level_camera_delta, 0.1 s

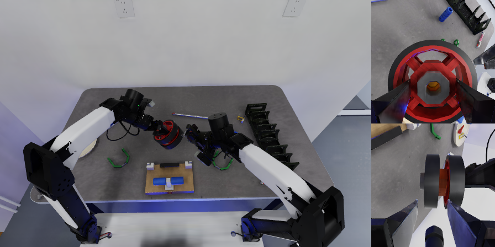R 4 589 424, -70 56 45, -58 -81 9, 37. L -93 601 467, 69 71 12, 60 -47 -64, 56. Camera 815, 0 76 64, 100 0 0

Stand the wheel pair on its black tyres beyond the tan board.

R500500500500500500499 L505497499501502497459
